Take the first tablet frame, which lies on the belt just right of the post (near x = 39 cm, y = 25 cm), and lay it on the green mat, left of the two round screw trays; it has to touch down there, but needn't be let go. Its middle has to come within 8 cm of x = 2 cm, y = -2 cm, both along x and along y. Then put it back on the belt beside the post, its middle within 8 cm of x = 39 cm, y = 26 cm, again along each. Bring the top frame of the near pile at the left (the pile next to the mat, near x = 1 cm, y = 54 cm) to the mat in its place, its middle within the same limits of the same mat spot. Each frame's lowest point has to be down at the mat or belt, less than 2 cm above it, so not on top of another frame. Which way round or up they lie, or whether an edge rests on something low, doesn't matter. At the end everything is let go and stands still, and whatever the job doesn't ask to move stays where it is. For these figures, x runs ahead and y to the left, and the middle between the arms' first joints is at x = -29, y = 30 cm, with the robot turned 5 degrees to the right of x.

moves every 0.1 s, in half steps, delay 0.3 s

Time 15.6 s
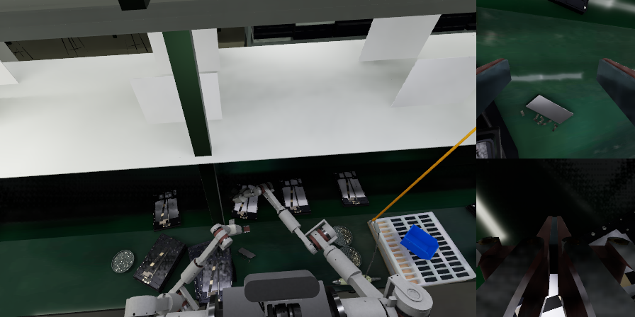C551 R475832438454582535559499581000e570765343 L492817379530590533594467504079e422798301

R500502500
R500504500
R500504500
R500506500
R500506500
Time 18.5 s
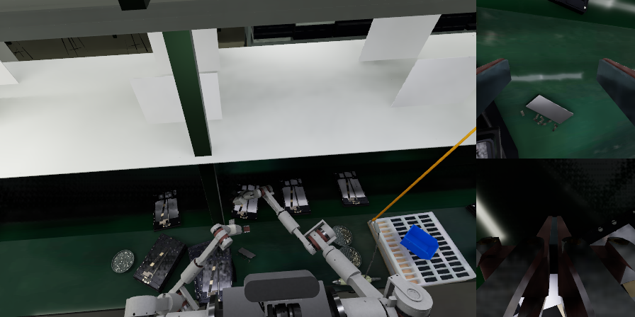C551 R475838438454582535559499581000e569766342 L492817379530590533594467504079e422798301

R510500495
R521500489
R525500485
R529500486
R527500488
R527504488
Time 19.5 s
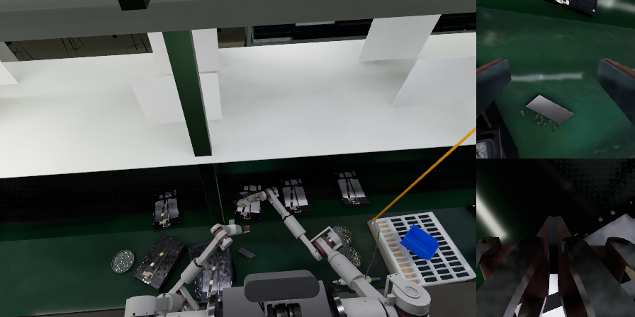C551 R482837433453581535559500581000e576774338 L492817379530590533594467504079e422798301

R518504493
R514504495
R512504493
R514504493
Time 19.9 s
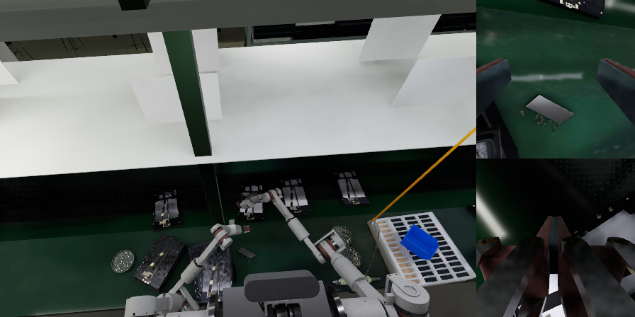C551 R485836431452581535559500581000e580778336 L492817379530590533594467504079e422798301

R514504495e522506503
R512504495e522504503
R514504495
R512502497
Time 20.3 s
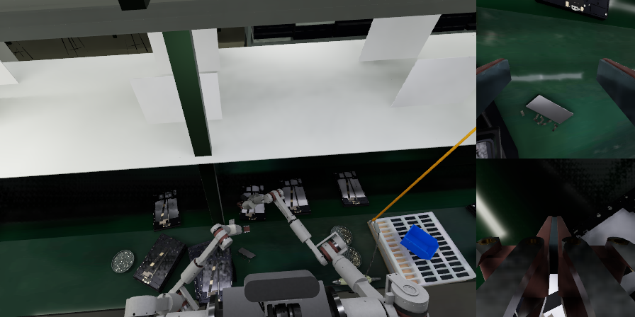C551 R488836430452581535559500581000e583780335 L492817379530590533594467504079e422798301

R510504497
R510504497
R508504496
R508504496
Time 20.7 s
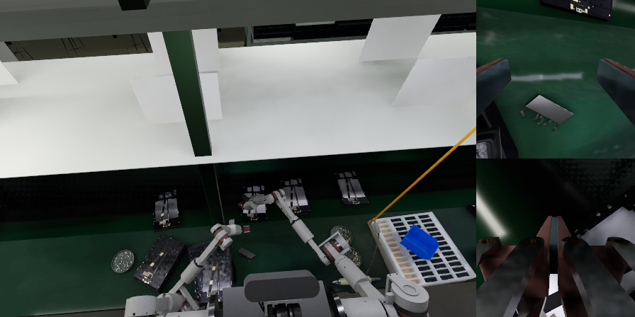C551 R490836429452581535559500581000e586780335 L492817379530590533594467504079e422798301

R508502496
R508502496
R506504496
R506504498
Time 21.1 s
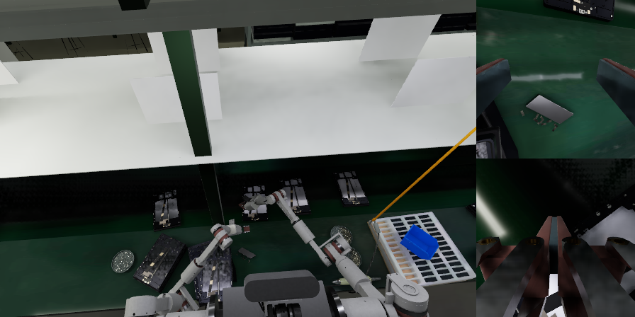C551 R491836429452581535559499581000e587781335 L492817379530590533594467504079e422798301

R508504498
R506504496
R506504496e514500505
R508502498e516500505
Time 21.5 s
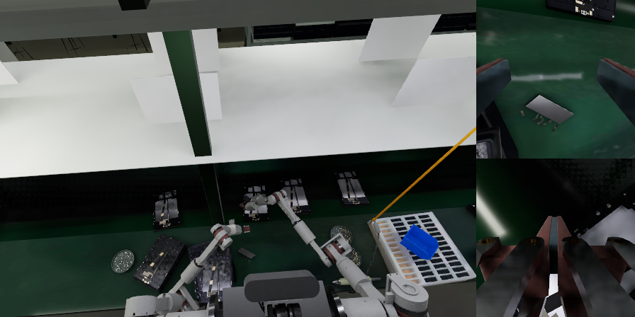C551 R492836428452581535559500581000e588782334 L492817379530590533594467504079e422798301

R510504499
R506504496
R506502498
R504502500
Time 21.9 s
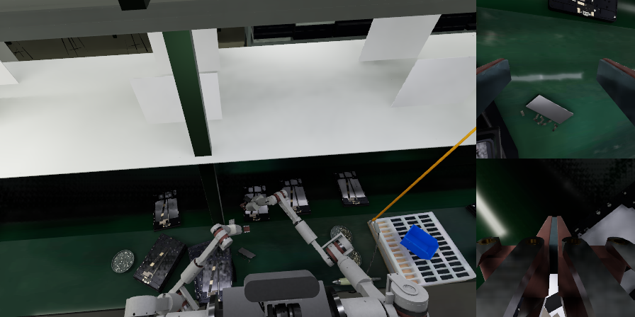C551 R492836428452581535559500581000e590782335 L492817379530590533594467504079e422798301

R502504498
R502504498
R504504500
R504502500
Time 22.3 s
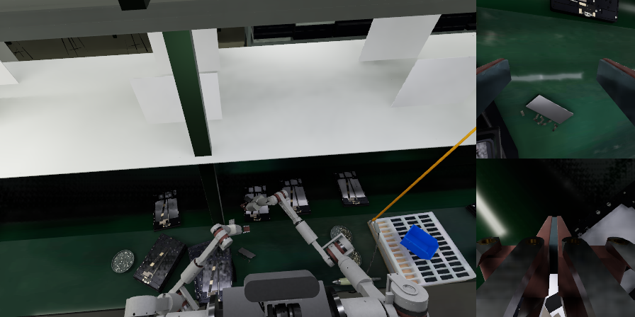C551 R493836428452581535559500581000e590782335 L492817379530590533594467504079e422798301

hold
R502504498
R502504500
R500492500
R500480498
R498474498
R496472500
R494472502
R498478502
R510490501498496496517
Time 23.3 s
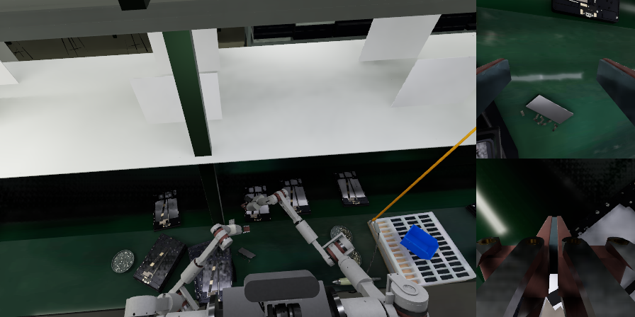C551 R494834426453582534559500581000e590782335 L492817379530590533594467504079e422798301

R524500499498490492517
R528500502498488492515
R530500502496490492500
R530500500496490492500
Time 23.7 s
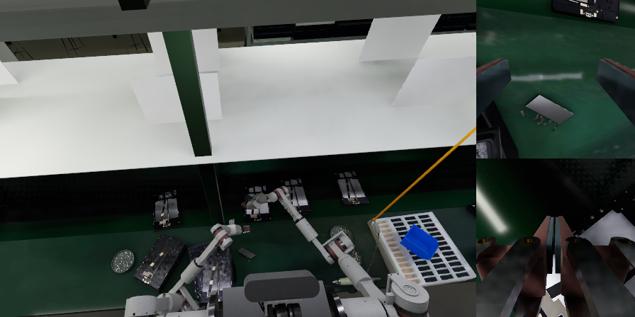C551 R495830426454583533557499582008e591780337 L492817379530590533594467504079e422798301

R518500501498494496500
R516502501500496496518 L503502512502502500500
R520502499498492494518 L509506523506502500500
R524502499498492494512 L509508525508500500500
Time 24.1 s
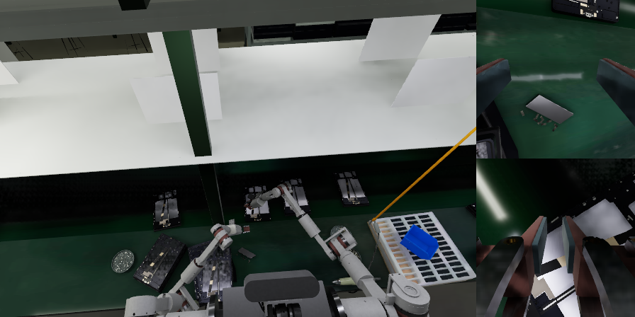C551 R500830426457586527550498587016e593778340 L492817379530590533594467504079e422798301

R522500501498492494500 L509508525508502500500
R520502501498492492500e494494504 L509508525508502500500
R522500503498492492500e492494504 L509508525508500500500
R516500499498492496500 L507506520
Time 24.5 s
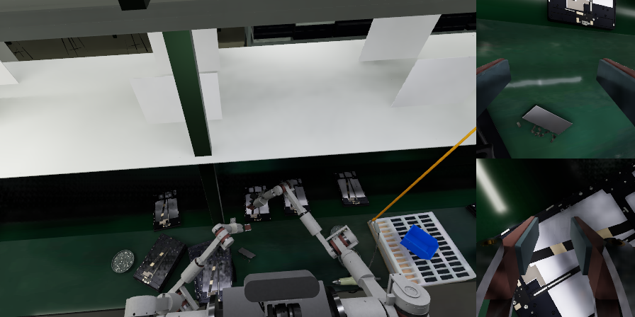C551 R504831426459588524545497589032e594777342 L494818383530588536594467502079e421798301

R518502499498492496518 L507508520506502500500
R522502499498492494518 L508506527508502500500
R522502501498492494512 L507508524508502500500
R522502501496492494500 L509508525508502500500
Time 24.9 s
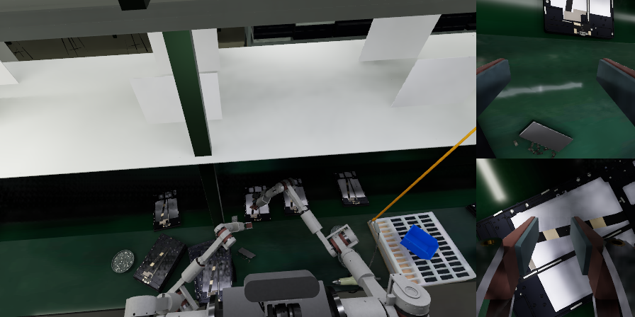C551 R509831426462590521539495592035e594775343 L495820388531586541594467500079e421798301

R522502501496494494500 L509510525508502500500
R520502501498492494500e494498502 L509508525508502500500
R518502499500492494500e492500500 L505508520506500500500
R516500499498494494511 L505508522506500500500
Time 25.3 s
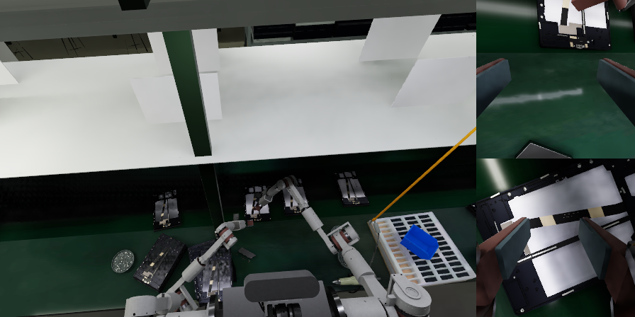C551 R513831426465592516533496594049e595773345 L497821393531583546594467496079e420798302

R520504499496492494511 L507508524508502500500
R522502501498492494508 L506508526508502500500
R522504499498492494500 L506508526508500500500
R522504499498492494500 L506508526508500500500e510502497
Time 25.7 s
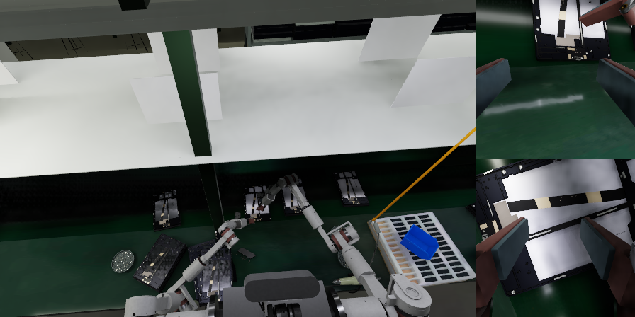C551 R518832426469594513527495596054e595772346 L499823399532581550594467494079e420798302

R522504501498492494500e490496501 L507508524506502500500
R518504501498492494500e488498499 L507506522506500500500
R514502499498494494511 L505506522506500502500
R518504499498492494511 L505508522504500500500
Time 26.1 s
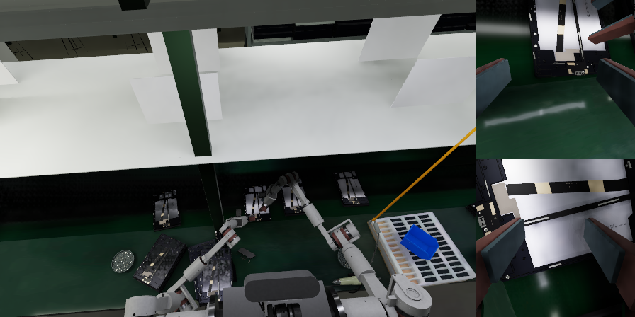C551 R522833426473596510520495598058e595770347 L500824404531578555594468491079e420798302

R520504499498492494508 L504508526504500500500
R522504499498492494500 L504508526506498500500
R520504499498492494500 L504508526506498500500
R520506499498494494500 L505508522504500502500
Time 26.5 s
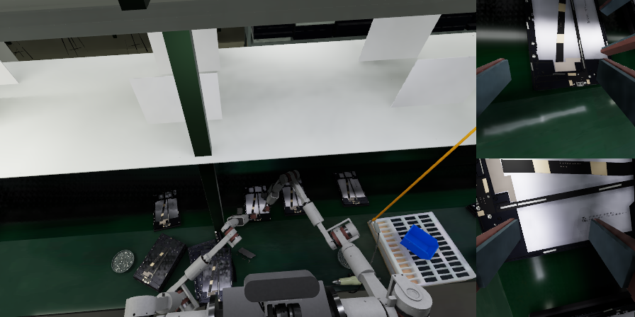C551 R526834425477597508515496599067e594769348 L501826409531576557595469489079e421798303

R518504501498494494500e488496499 L505506522504500502500
R512502501498496496500e486498497 L503502514
R508502498498496498511 L501504512502500500500
R510504499498494496511 L503504516504500500500
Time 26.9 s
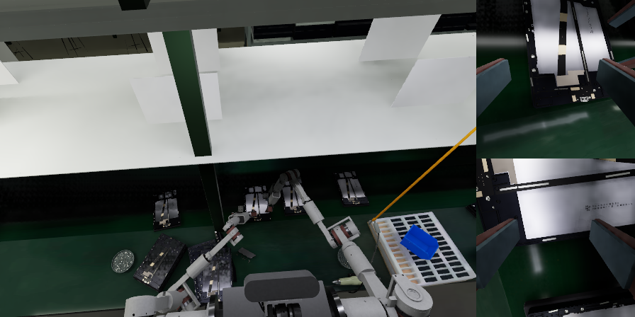C551 R531834425481598505509496600068e594768349 L502828415530574561595471489079e422797304

R512504501498496496508 L501504516
R510502501498496498500 L501504514502498500500
R510502499500496498500 L501504512
R510502501500496496500e490502495 L501504510502500500500
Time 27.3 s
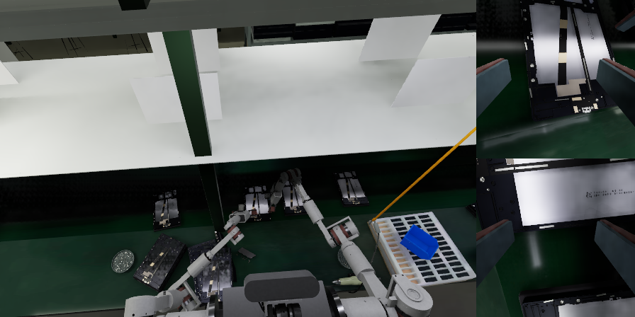C551 R533835425483599503505498600076e593767350 L503829418530572562595471488079e423797305

R508502500e486500497 L501502510e492496507
R504502498498498500500 L501504510502500500500
R506504498 L501502510
R506504498500498498500 L500502508502500500500
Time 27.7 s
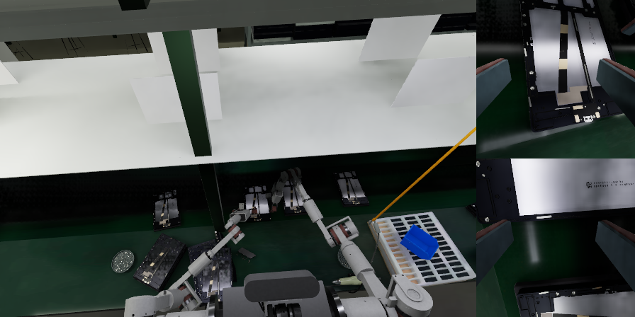C551 R536835426486599503502498600077e593767350 L503829420529571563595471489079e423796306

R506502500500496498500 L500502506
R504500500 L502502506
R504502500498500498500 L502502506502500500500
R506502500e488500497 L500500504
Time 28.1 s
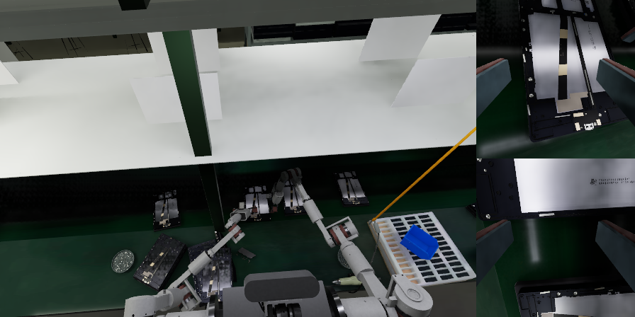C551 R536836425486599502500498600077e592767350 L503830422530571564595471488079e423796307

R504500500500498498500e488502495 L500502504
R500500498 L502502504
R502502498 L500502504
R504502500500498498500 L500500506502498500500
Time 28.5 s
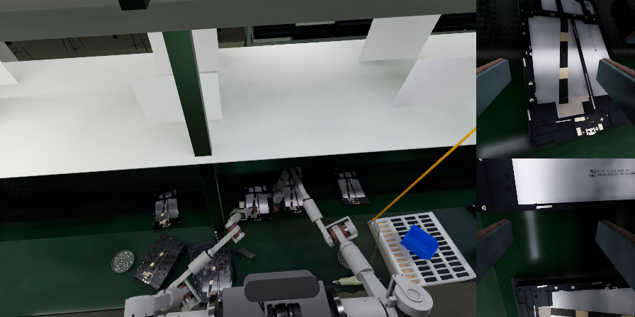C551 R538836426488599501499499600077e591766350 L503830423529570565595472487079e423795307

R504502500 L502500506
R502502498 L502502502e492496507
R504502500498498500500 L500502504e490496507
R504502500 L500502506
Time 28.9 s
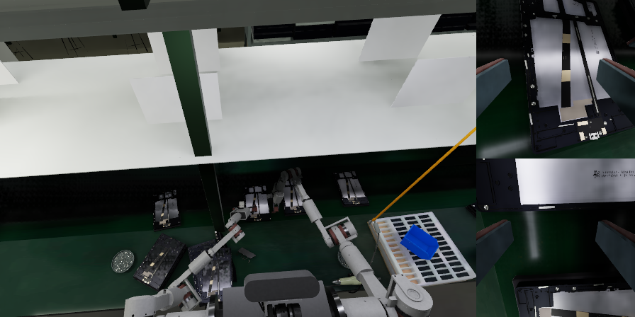C551 R538836425489599501498499600077e591767349 L503830425529569566595472488079e423795307

R504500500500498498500e490502495 L500502504502500500500
Re488504493
R496500498
hold
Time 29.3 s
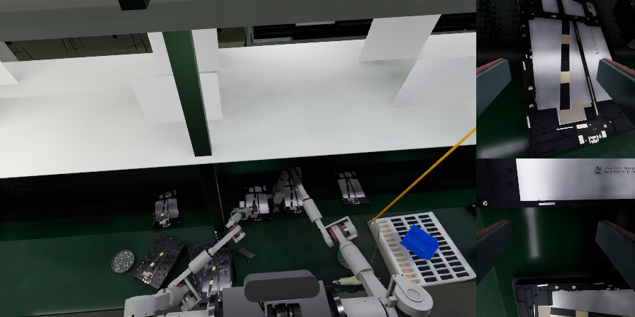C551 R540836425490599500497499600077e591766350 L504830425529569566595472488079e423795308

hold
hold
hold
hold
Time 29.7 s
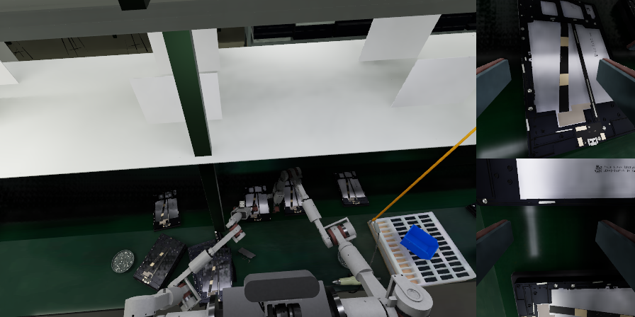C551 R539836425490599500496500600077e589766349 L504830426529569567595472488079e423795308

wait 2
R500502500 L500502500
R500504500 L500504502
R500504500 L500506502
R500504500 L500504500
R500504498 L500504500
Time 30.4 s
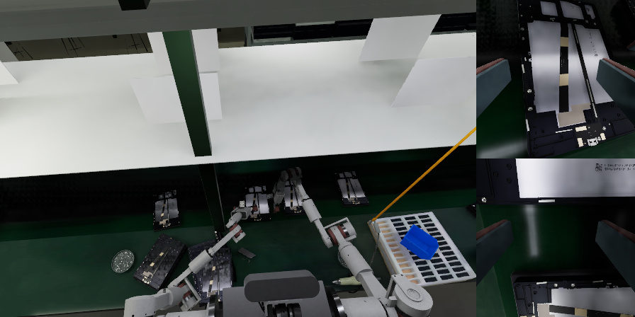C551 R540837425490600500496500600077e589767349 L504830426529569567595472488079e423795308

R500504498 L498504500
R500504500 L498506500
R502504500 L498506500
R500506500 L498506500
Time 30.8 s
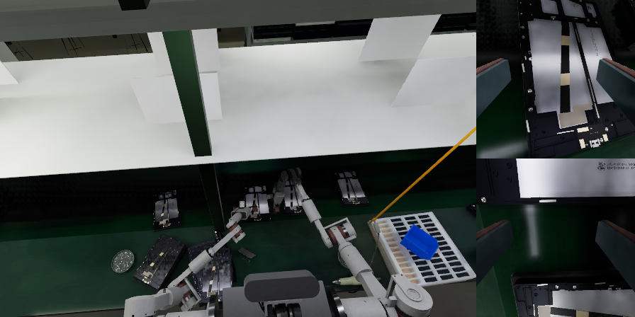C551 R540837425490600500496500600077e589767349 L504831426529569567595472488079e423795308

R500504500 L498506500
R502504498 L500504500
R500504500e488504493 L500504502
R500506500e488504493 L498506500
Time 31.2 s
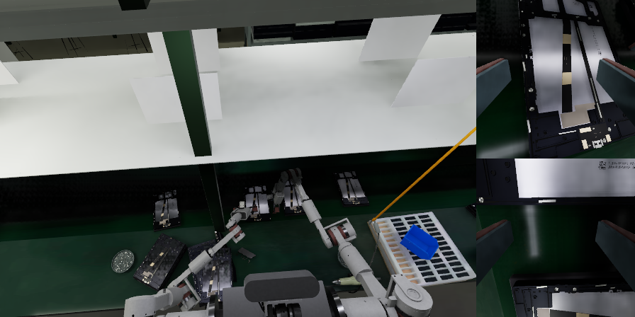C551 R540838425490600500496500600077e589767349 L504832426529569567595472488079e422795308

R494504498 L498504500
R500504498 L498504500
R500504500 L500504500
R500504500 L500506502
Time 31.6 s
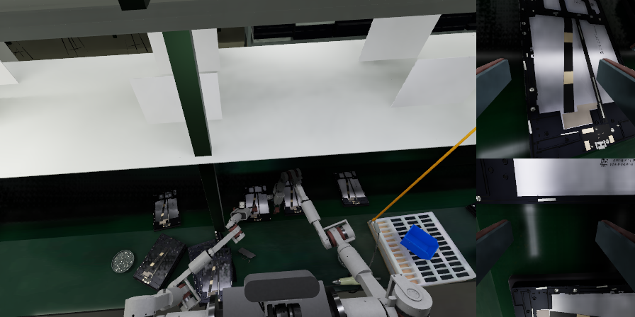C551 R540839425490600500496500600077e588768348 L503833426529569567595472488079e422795308

R502504500 L498506502
R500504500 L498506500
R500506500 L500504500
R500506498 L500504500
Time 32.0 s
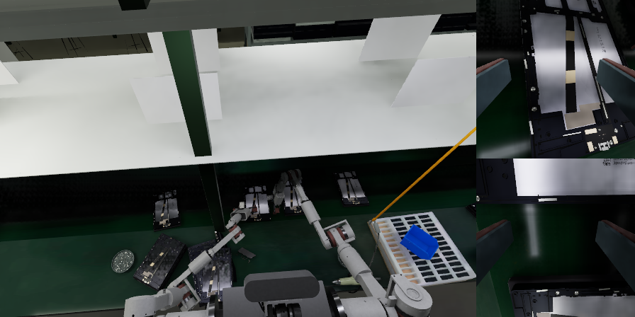C551 R540840425490600500496500600077e588768348 L503834426529569567595472488079e422795307

R500504498 L498506500
R500504500 L498506500
R500504500 L498506500
R502504500 L500504500
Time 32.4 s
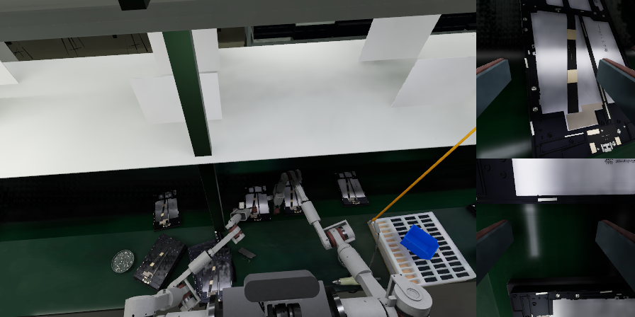C551 R540841425490600500496500600077e588768348 L503835426529569567595472488079e422795307

R500504500 L500504500
R500504500 L498504500
R500506498 L498506500
R500506500e490504493 L500506500
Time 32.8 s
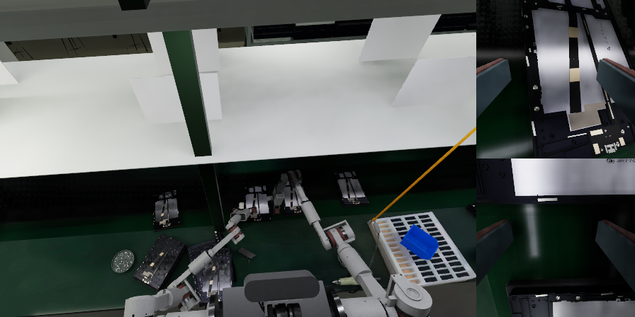C551 R540841425490600500496500600077e588768347 L503836426529569567595472488079e422795307

R500504500e490502493 L500504500
R496504498 L500504500
R500506500 L500506500
R500506500 L500506500
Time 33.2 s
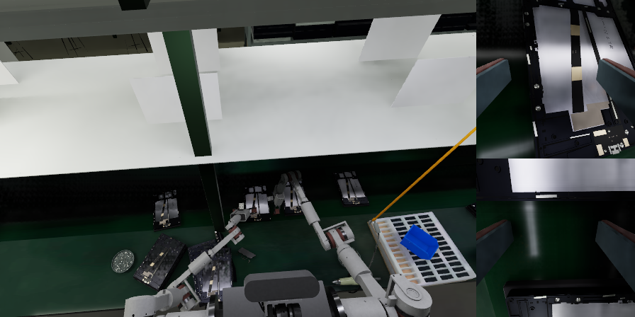C551 R540842425491600500496500600077e587769347 L503837426529569567595472488079e422796307

hold
R500502500 L500502500
R500500500
hold
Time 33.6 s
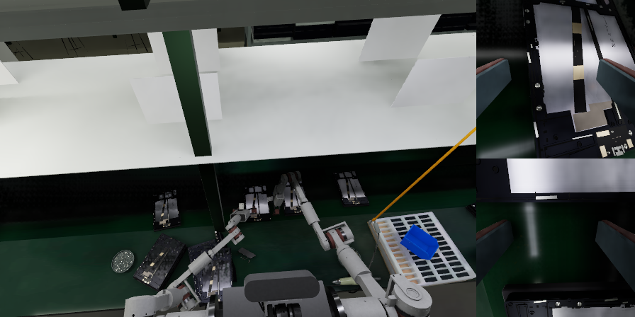C551 R540843425490600500496500600077e587769347 L503838426529569567595472488079e422796307

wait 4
L502502500
L500506500
L498506500
L500500500
L500500500
L500500500
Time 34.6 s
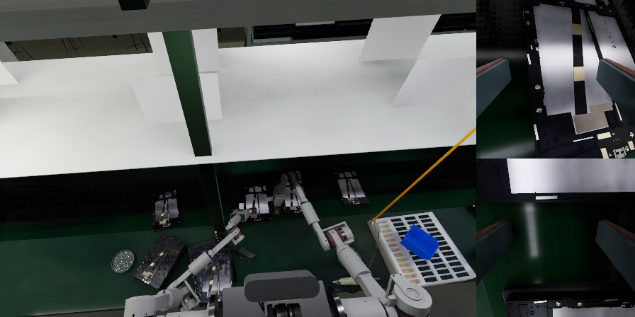C551 R540843425490600500496500600077e587769347 L503838427529568567595472487079e422796306

L500498498
L498496498
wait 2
R500498500 L500500500
R500496500 L500498498
L500496498
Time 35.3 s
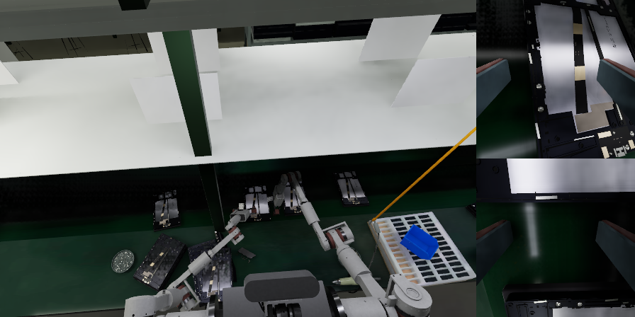C551 R540843425490600500496500600077e587769347 L502838427529568567595472488079e422796306

R498498500 L502498500
R496498500 L506500502
R494500500 L506500502
R496500500 L504500500
hold
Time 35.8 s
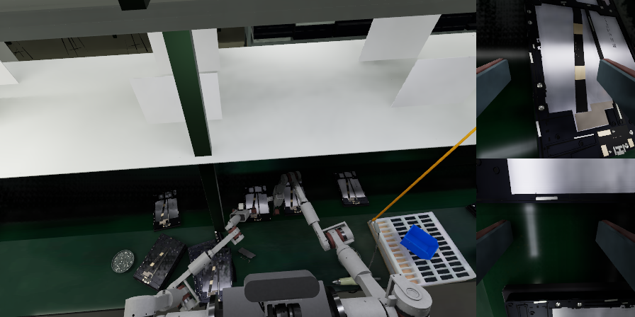C551 R540843425490600500496500600077e587769347 L502838426529568567595472488079e422796306

R496500500 L504498500
R494500500 L506498500
R494498502 L506498500
R496498500 L506500500
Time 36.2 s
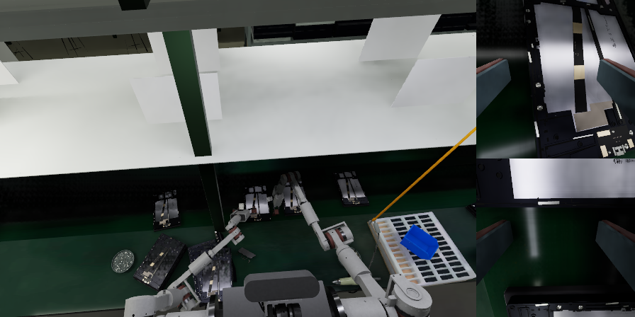C551 R539843424490600500496500600077e586769346 L503838426529569567595472488079e422796306

R498500500
R496500500 L504498500
R494498500 L506498500
R496500500 L506500500
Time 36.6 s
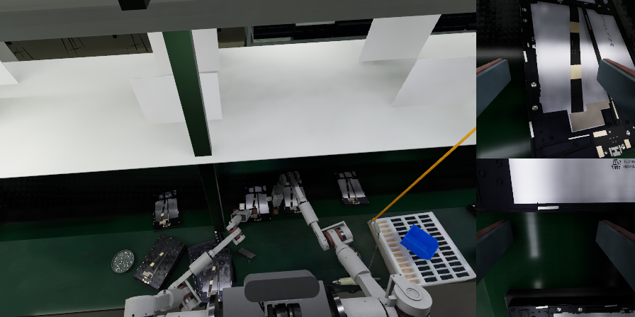C551 R538843424490600500496500600077e585768347 L504838426529569567595472488079e423796306

hold
R498500500 L504500500
R494498500 L504498500
R494498500 L506500500
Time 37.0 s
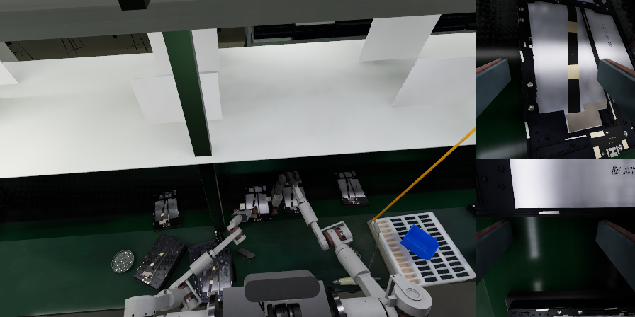C551 R537843424490600500496500600077e585768347 L504838426529569567595472488079e424796306

R496500500
R498500502 L504498500
R496500502 L504498500e496496508
R494500500 L506500500
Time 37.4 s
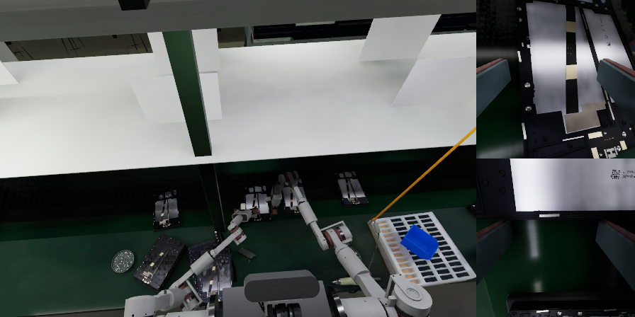C551 R537843424490600500496500600077e585768347 L505838426528569567595472488079e424796307

R496500500 L504498502
R496500500 L504500502
R494500500 L504500500
R500500500 L500500500
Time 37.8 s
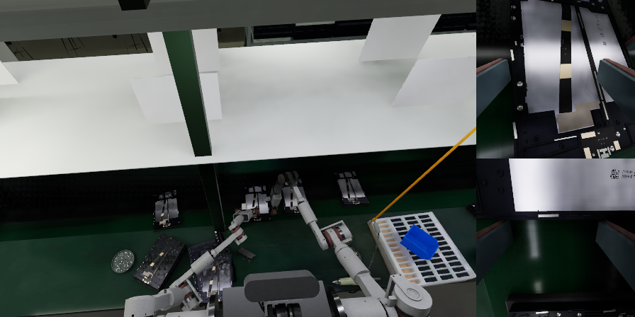C551 R536843424491600500496500600077e584767347 L506838426529569567595472488079e424795307

R500500500
hold
hold
R494500500 L506498500
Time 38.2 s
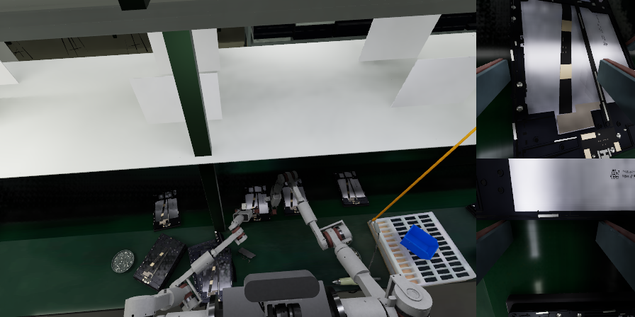C551 R536843424491600500497500600077e584767347 L506838426528569567595472488079e424795308

R490500499 L510498501
R490498499 L510498501
R488496499 L510498501
R488494501 L510496501
R490494501 L510492499
R492492500 L508490498
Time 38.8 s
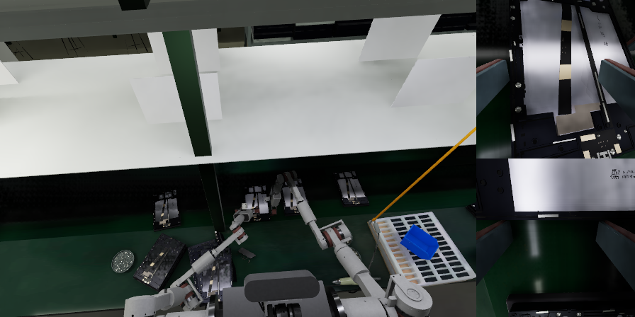C551 R536843424492600500497500600077e583766347 L506838427527569567596473489081e425795308

R494490498 L504490500
R494484500 L506484500
R494480502 L506478498
R494478500 L506476498
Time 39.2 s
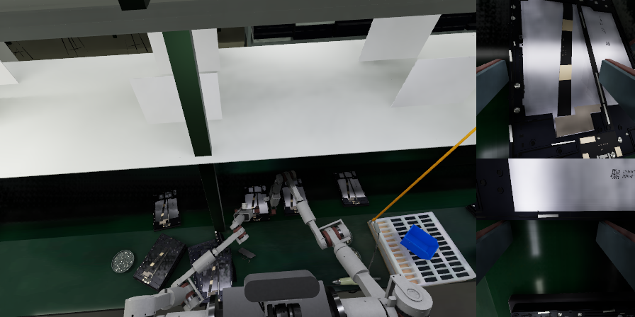C551 R536843424493600499497500600077e583766347 L506838427526570567596475489082e426795308

R494480500 L508476500
R496480502 L506476500
R496478502 L506476500
R496482500 L508480500
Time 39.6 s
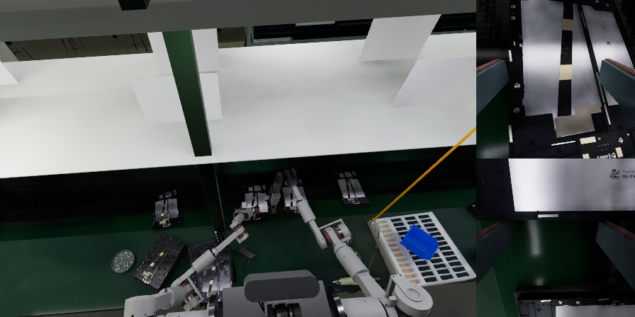C551 R535839424493600499497500600077e583766348 L505835427526570567596475490082e426794309

R496486500 L508484500
R494492500 L506490498
R494496500 L506494498
R496498500 L506496498
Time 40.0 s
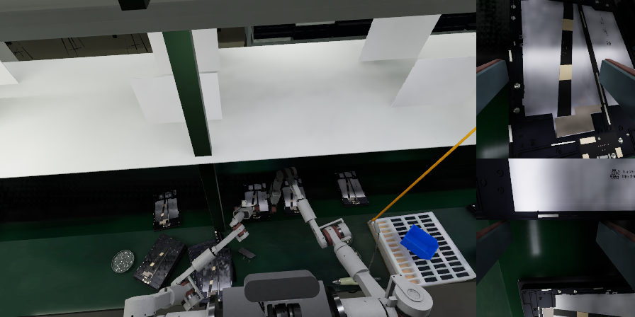C551 R536835424493600499497500600077e583765348 L506831427526570567596475490082e426794310

R496498500 L506496498
R494498500 L506496500
R496498500 L506496500
R496498500 L506496498
R496500500 L508496498
R499498490 L513498489
R503498480 L515498479500502498500
R507500476 L518496473
R508500474 L518496473500504496500
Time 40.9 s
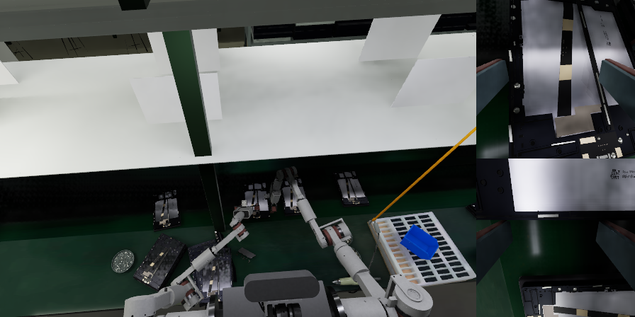C551 R536834424492600500498500600078e583766348 L506830427526570567596475490082e426794310

R508500474 L520496473
R508502474 L518498473498504498500
R508502474 L518498471
R503500482 L515496479
